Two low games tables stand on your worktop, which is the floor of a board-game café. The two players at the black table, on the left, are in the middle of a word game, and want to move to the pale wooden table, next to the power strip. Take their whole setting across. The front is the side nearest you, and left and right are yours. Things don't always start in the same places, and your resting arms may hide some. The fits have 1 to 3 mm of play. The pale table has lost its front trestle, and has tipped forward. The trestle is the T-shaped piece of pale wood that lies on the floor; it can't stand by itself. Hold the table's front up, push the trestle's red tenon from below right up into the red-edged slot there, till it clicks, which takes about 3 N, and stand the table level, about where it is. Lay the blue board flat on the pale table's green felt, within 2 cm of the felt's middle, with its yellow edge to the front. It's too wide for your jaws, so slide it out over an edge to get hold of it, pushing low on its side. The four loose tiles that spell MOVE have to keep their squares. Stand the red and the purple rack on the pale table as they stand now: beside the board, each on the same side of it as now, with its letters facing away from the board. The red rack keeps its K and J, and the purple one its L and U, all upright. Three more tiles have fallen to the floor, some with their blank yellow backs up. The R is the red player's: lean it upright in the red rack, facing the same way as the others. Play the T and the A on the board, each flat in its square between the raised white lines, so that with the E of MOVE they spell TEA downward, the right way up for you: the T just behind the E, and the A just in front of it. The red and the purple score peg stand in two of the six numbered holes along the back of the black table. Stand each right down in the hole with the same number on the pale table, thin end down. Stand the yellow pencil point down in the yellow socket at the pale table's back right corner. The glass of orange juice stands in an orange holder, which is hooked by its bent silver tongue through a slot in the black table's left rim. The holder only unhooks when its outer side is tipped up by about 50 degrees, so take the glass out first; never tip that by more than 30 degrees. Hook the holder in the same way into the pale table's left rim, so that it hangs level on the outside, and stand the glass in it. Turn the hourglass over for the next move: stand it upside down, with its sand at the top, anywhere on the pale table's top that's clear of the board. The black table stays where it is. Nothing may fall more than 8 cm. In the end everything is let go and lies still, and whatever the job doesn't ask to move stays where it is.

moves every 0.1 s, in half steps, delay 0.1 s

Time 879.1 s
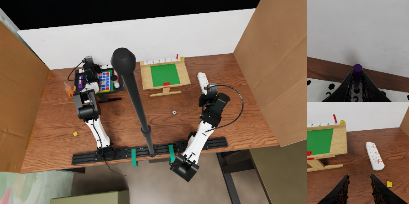C562 R575691369502541591600499499030 L393701441471521593595499530010

L550400499516508504490
L588402529512516503490
L621406558508522503490
L644404569508528501490
L646420565504528500490
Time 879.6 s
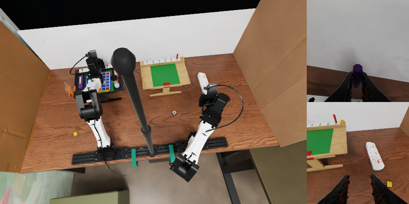C562 R575691369502541591600499499030 L405690447479519596598499522010

L645442555498526500490
L650450547498526500490
L655448534500526500490
L660446524500526500490
L663468516500526500490
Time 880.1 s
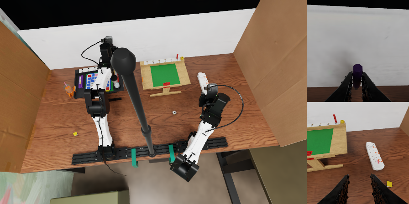C562 R575691369502541591600499499030 L436676458497520598600499503010

L665490515500526500490
L664530510498526500490
L662556510498526500490
L658570504498524500490
L657570496498524500490
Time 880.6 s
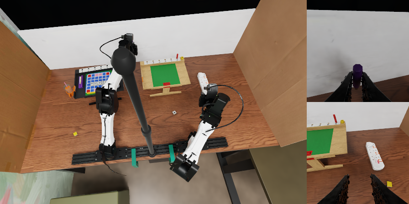C562 R575691369502541591600499499030 L470677460516519597599499483010

L656560483500524500490
L655552477500524500490
L640544472502522500490
L626542470502520500490
L597538476500514500490
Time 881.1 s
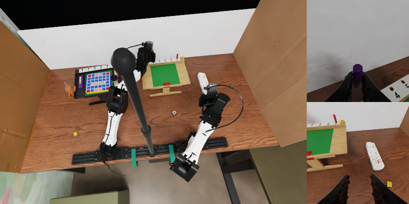C562 R575691369502541591600499499030 L501689456533520592594499467010

L576538480498510500490
L551532489498506500490
L533528493
L506530505498500502490
L487538513496496502490
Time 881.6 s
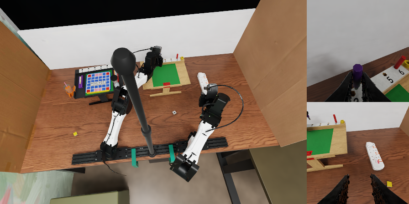C562 R575691369502541591600499499030 L513696454538522590592499461010

L489534511
L493526507
L493514505
L496506504
L496506504
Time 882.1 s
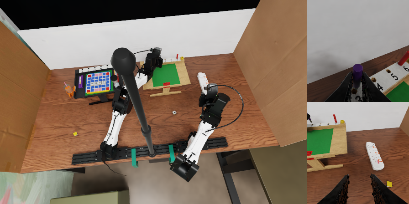C562 R575691369502541591600499499030 L512700454538524590592500461010

L496506504
L498506504
L498506502
L500506500
hold
hold
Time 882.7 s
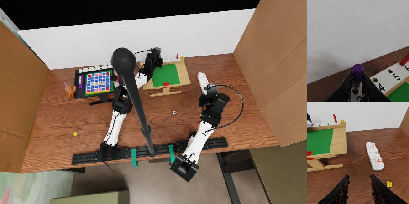C562 R575691369502541591600499499030 L512700455537523590593499462010

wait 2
L500510500
L498516500498500502490
L498518500
L498520498
L498518498
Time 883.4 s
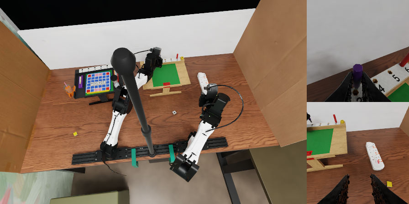C562 R575691369502541591600499499030 L512700455537522590593499462010

L498518498
L498518498
L498518498
L498518498
L498516500
L498510500
L498506500
hold
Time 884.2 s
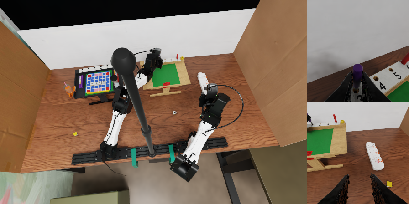C562 R575691369502541591600499499030 L512702455537524590593499462010

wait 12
L502508500498502502490
L502516500
L502522502496500502490
L502530502
L502526502
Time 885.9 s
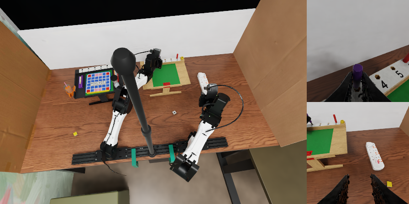C562 R575691369502541591600499499030 L512703455537525590593499462010

L502518502
L500518502
L500514502
L500510500
L500508500
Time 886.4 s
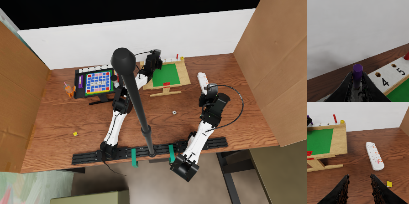C562 R575691369502541591600499499030 L512705455537526589592499462010

L500506500
hold
hold
hold
R489462525506492497500 L500502500
R481424550511486493500 L500506502500500502490
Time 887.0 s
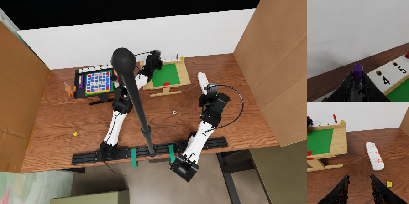C562 R574690370502540591600499499030 L512706455537526589592499462010

R469404587511480495500 L500506502498500502520
R463406609508478497500 L500504502498500502520
R453424624506478501500 L490468479502500500515
R445434629504480500500 L478426456508500497500
R429444628504482502500 L440410452506498499500
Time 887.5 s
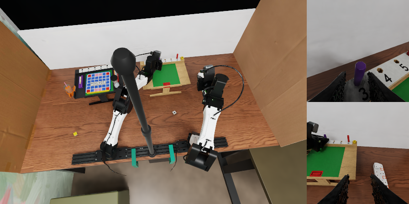C562 R566673391486534593598494517030 L511708454537527589593500462029

R421450627506484503500 L407396461504494500500
R407456621508484503500 L374378477508490501500
R400468619506486503500 L355370483508490501500
R389482609506486505500 L356374478510492503500
R383488605506486505500 L362384468508494503500
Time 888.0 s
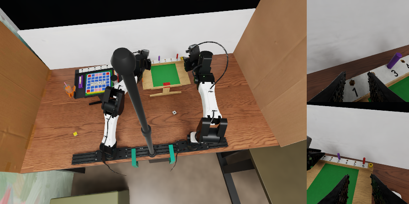C562 R546664417470529591594493533030 L487700450527532591596500472029

R374498594503486506500 L370394455508496505500
R369504587503486506500 L373398447506496505500
R360512576503488506500 L374402437506496505500
R356518570503488506500 L374402429508496505500
R352526558503488506500 L379410420508496505500
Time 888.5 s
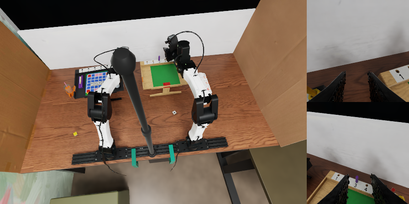C562 R517664436457524587589493546030 L455689443515535592598502483029

R350532549501488506500 L384416412506496505500
R350538537501490506500 L393426405506496505500
R346540529501490506500 L398430397506496505500
R346546517501490508500 L405438388504494504500
R347548507501490508500 L409442382504494504500
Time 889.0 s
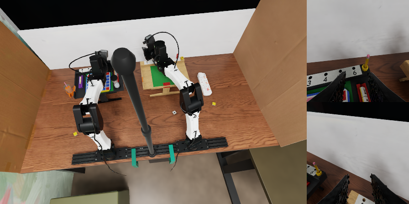C562 R483670443446519582583494556030 L426682426504538592600503495029

R347578501497490506500 L418448375506494505500
R343604498494490503500 L424456372506494505500
R353604487494490503500 L437468365504494504500
R362590476494490503500 L446474360502494504500
R394556473497494506500 L458484355502492504500
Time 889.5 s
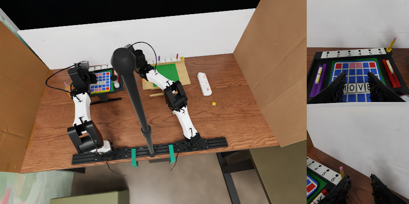C562 R450686441436517575576497565030 L403680400491541591600503509029

R420528476501496508500 L466488356504492504500
R470516497500502504500 L480502355504492502500
R508518517496506498500 L490512354504490502500
R514520518494506497500 L506526360504490502500
R512520517494506497500 L513530369506490503500
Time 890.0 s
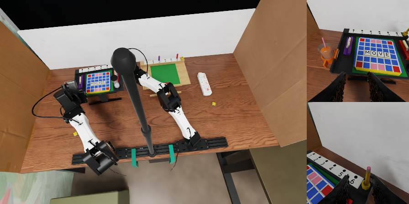C562 R438690436433516572573498568030 L392685368476544586597501526029

R512516517496506498500 L518532399506494503500
R512514517496506498500 L520530426506496501500
R510514517 L522514464504504502500
R510512517 L521500486504508502500
R509514515 L520488500506510505500
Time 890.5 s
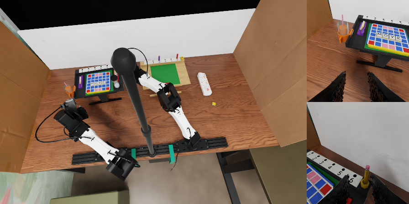C562 R438690437434517573574498567030 L391693349467544584593499537029

R507518511 L518490500504510504500
R502518504 L518488500504508504500
R498510500 L516486500504508504500
L512490499502506502500
L508492501
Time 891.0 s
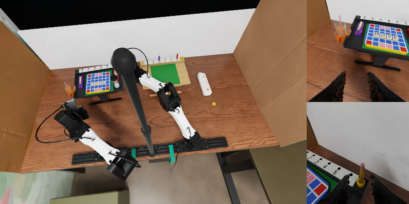C562 R440693438435518574575499566030 L393692349469543585594499534029

L504492500
L502494500
L500494500
L500496500
L500494500
L500494500
L498494500
L498494502
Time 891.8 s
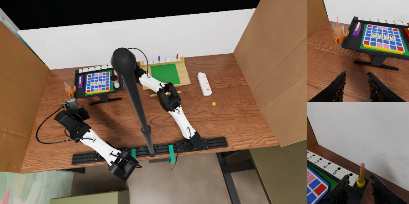C562 R440693438435518574575499566030 L394692349470542586594500533029

L498494502
L498494500
L498494500
R493502513501500506500 L498494502
R489506527503502512500 L498496500
R485516533501502512500
R487528531497502508500
R491520527
R494508523
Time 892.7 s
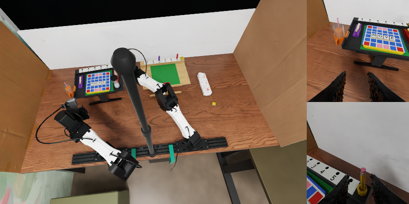C562 R436696442435515574575502566030 L394691349470542586594500533029

R496502522
R496502522
R500504516
R503508512
R505506509
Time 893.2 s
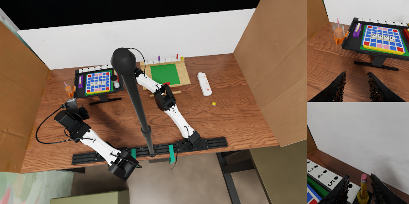C562 R434696445435514575576503565030 L394691349470542586594500533029

R507502509
R507504509
R507504509
R507504507
R505504507
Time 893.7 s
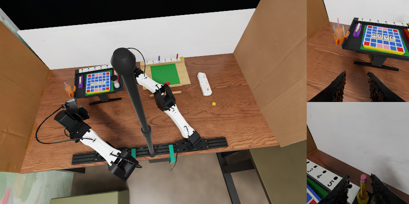C562 R434696445435514575576503565030 L394691349470542586594500533029

R504502504
hold
hold
hold
hold
R498500498502498498470
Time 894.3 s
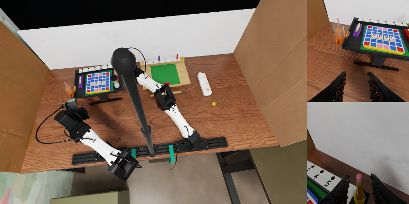C562 R435697446435514575576503565030 L394691349470542586594500533029

R498500498500498498470
R498500498500500498492
R498498498502500500493
R498500498502500500493
R498500498502500500493
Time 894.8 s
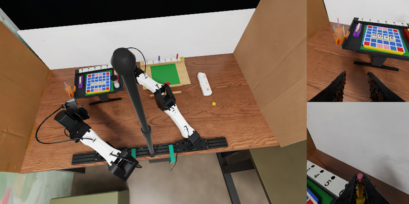C562 R435697446435514575576503565008 L394691349470542586594500533029

R503462494506500503493
R507424489509500507493
R509414487511500507493
R510406485511500509493
R512394483513500509493
R514384481515500512493
R514378479515500512493
R516380480515500512493
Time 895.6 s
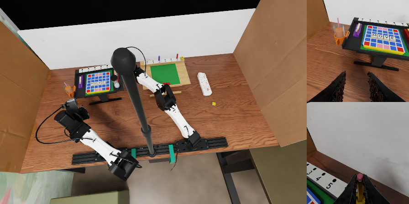C562 R435693446435512575576503565008 L394691349470542586594500533029

R509422487509500507493
R505466494506500503493
R517424490511500507493
R530372485517500512493
R572372505517506510493
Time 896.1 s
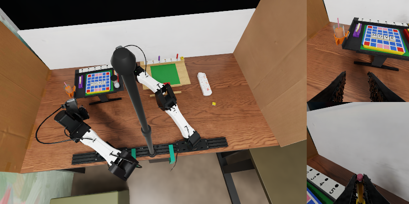C562 R436688445435509575576503565008 L394691349470542586594500533029

R610378527515514508493
R644398545512518505493
R656426550508520501493
R653448541504518498493
R646452531504518496493
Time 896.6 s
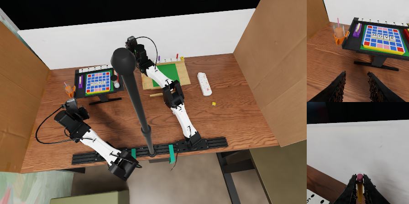C562 R459676456445504583583502555008 L394691349470542586594500533029

R643448516504516498493
R644440510506516499493
R648436503506516499493
R651438497506516499493
R650446489506516499493
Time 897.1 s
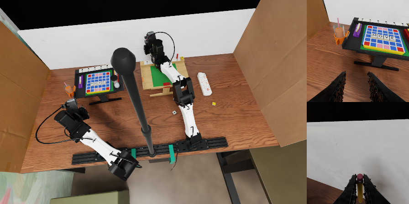C562 R491675464459508591591501541008 L394691349470542586594500533029

R648452483506516497493
R647456475506518497493
R646460470504518496493
R645458460504518496493
R643456452506518499493
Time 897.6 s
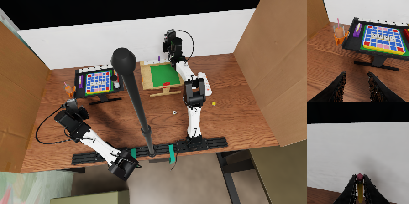C562 R524673465474509596597500526008 L394691349470542586594500533029

R639482441502518498493
R633510435498518498493
R587558454492510497493
R547590477490504497493
R507578489490498499493
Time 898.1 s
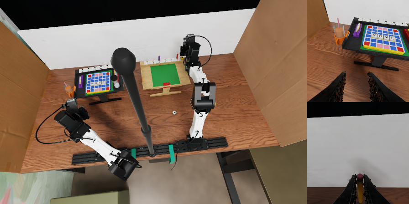C562 R553677458489511599599500511008 L394691349470542586594500533029

R495562493490496499493
R496542502492496499493
R495526506
R496516504
R496506502
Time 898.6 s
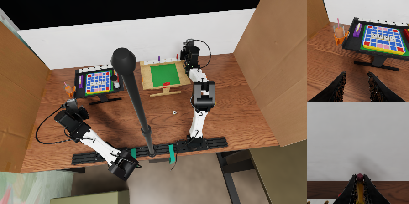C562 R553686458488516598599500512008 L394691349470542586594500533029

R496496500
R496494500
R496494500
R496494500
R496494500
R498494500
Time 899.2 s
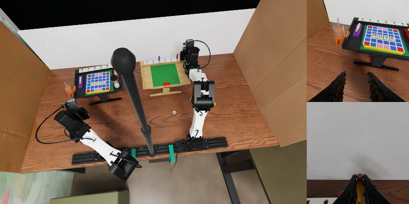C562 R553687458488516598599500512008 L394691349470542586594500533029

R498494500
R500496500
R500496498
hold
R500504500
R502510502498502500493
R502516502
R502522504496502500493
R501530506
R501532506494502499493
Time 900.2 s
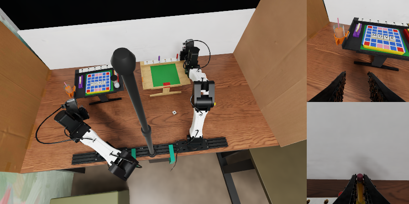C562 R553687459487517598599500513008 L394691349470542586594500533029

R501530506
R502528504496500500493
R500520504
R500516502
R500510502
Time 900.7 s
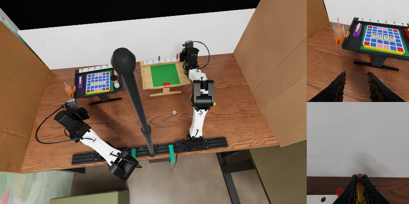C562 R553691459487519597599500513008 L394691349470542586594500533029

R502510502
R502510502
R500510502
R502510500
R502510500
R502510500
R502510500
R502510500
R502508500
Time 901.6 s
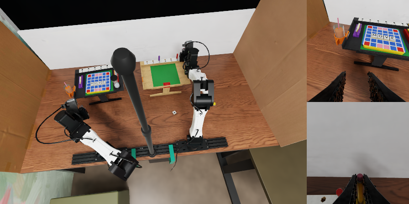C562 R553691460487519597599500513008 L394691349470542586594500533029

R500508500
R502518500496502500493 L522498520502506502532
R502528502494502499493 L542496540504512502532
R500536504492502499493 L570496563504516500515
R502540504492502501493 L583504573504514496500
R502540504490502501523 L592496582505512494500
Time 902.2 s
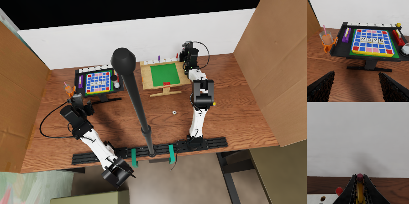C562 R552692460487519597599500514008 L403688358479539590598504521061

R502538502490502499523 L590492585505508492500
R503502474496500500516 L587510591499506490500
R506440444506500499500 L585512595497506492500
R523412412506502499500 L584514589497506492500
R543384396508502497500 L584510583499506494500
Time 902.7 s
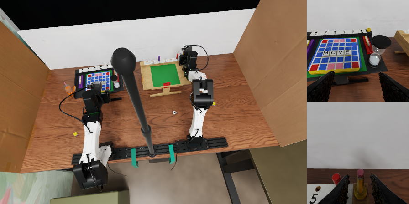C562 R553700457487526596599501513030 L426689378497539592600502503061

R564382380507504495500 L568504563500504496500
R571402370503504494500 L553496550502504496500
R564428362496502496500 L520500524502498496500
R553442357496500496500 L499504508500494498500
R541452349496500496500 L492502501500494498500
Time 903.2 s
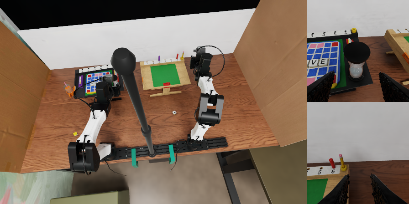C562 R569685433494529595600499506030 L438692389503541591600501497061

R531460346496500496500 L496500500
R520474343496500496500
R512488342496498496500
R500506343496498498500
R491518346496498500500
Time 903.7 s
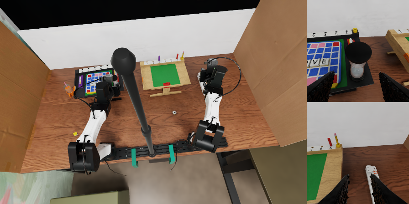C562 R578681402500537593600497501030 L437692390502541591600501498061

R480532355496498500500
R473540365498498500500
R472546395498498502500
R474548421496496504500
R478530456498494504500
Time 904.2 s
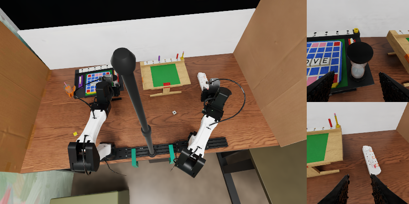C562 R578688374505541591600498496030 L437692390501541591600500499061

R482520476500494504500
R483508488502494502500
R485506490
R485506490
R487506491
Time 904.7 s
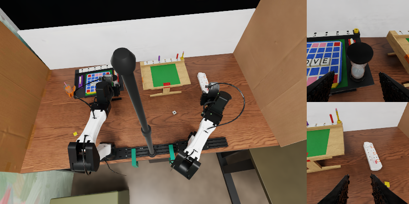C562 R577691371503542591600499497030 L437692390501541591600500499061

R489506493
R492504495
R496504498
hold
hold
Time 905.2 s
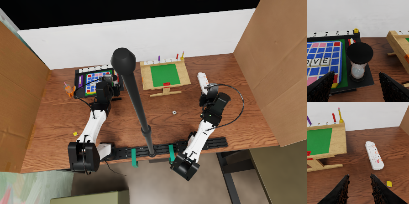C562 R575692370502542591600500498030 L437692390501541591600500499061

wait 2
L502512516
L505522531
L504534539
L502538536
L501526534
L499518532
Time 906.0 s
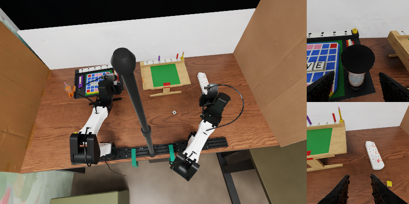C562 R575692370502542591600500498030 L438696395501540592600500499061

L499512530
L499506532
L499498526
L498490518
L499484514
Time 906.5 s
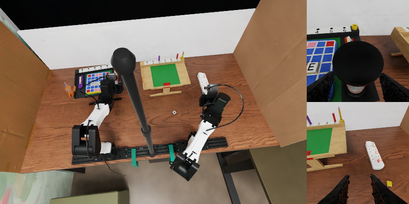C562 R575692370502542591600500498030 L438701399501542591600500499061

L499484512
L499484512
L499486512
L499488510
L497496506
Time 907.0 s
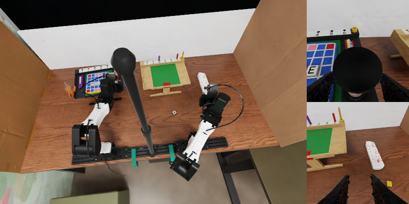C562 R575692370502542591600500498030 L438699400501541591600500499061

hold
hold
hold
hold
R475478514499488506540 L498500500502500500463
R447456527499476514540 L498500500502500500463
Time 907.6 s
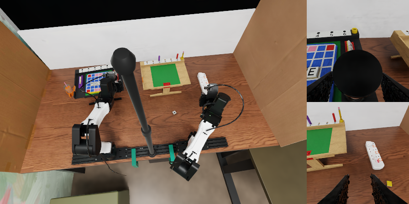C562 R575692370501542591600500499040 L438699401501540591600500499051

R413446544487464529523 L501478492508500499483
R392438554482456538505 L501454486514500499487
R374446554473452546500 L504434484512504501487
R362452549465452549500 L508418485510506505487
R353452540461452548500 L536440500514528521490
